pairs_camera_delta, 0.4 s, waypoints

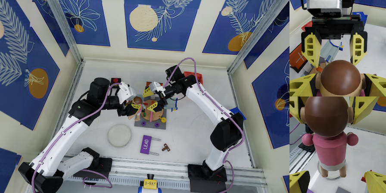R 7 28 771, -90 41 12, -31 -82 48, 66. L -35 23 714, 85 -2 52, 32 81 -49, 52. Camera 946, 2 -52 -85

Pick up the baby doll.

R: position x=-26 y=+11 z=-9 rotation rx=+1.0 ry=+0.0 rz=+1.1 grip=+1 | L: grip=-19
